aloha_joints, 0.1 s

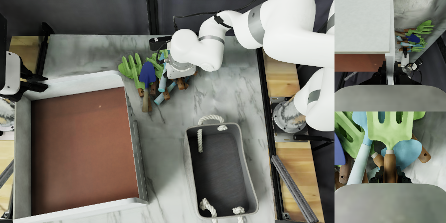R joints -17 10 -44 -10 31 67, 144 -112 67, 10 2 -99, 22 -98 0, 21. L joints -27 -69 -30 25 69 -40, -40 244 395, 11 -63 -77, 98 18 0, 11. Camera -333 -72 1007, 34 0 -94, 1 -100 0
[-0.463, -1.207, -0.518, 0.437, 1.207, -0.702, 0.13, -0.302, 0.177, -0.762, -0.174, 0.542, 1.174, 0.24]

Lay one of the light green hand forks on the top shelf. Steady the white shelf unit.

[-0.463, -1.207, -0.518, 0.437, 1.207, -0.701, 0.00, -0.297, 0.126, -0.769, -0.159, 0.600, 1.162, 0.00]
